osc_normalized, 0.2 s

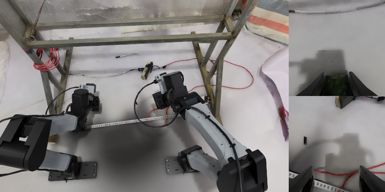R 280 -147 136, 55 23 -80, 38 -92 0, 59. L 343 183 28, 76 -9 -65, -12 -99 0, 30. Camera -86 -48 826, 47 -3 -88, -6 -100 0

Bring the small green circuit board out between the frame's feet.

[0.000, 0.000, 0.000, 0.000, 0.000, 0.000, -0.23, -0.002, -0.002, -0.008, 0.002, 0.012, -0.005, -0.09]
